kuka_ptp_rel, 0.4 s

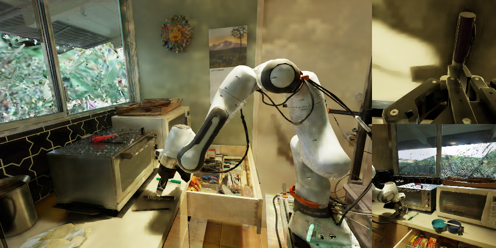R joints 14 15 -2 -132 7 169 -10, 606 129 17, 35 10 -93, -26 97 0, 12. Camera 203 765 517, 36 -90 -23, -93 -36 -4

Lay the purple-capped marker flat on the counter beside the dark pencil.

PTP_REL {A1 0.09, A2 0.01, A3 -0.10, A4 0.07, A5 0.11, A6 -0.06, A7 -0.14}
GRIP(0.1)
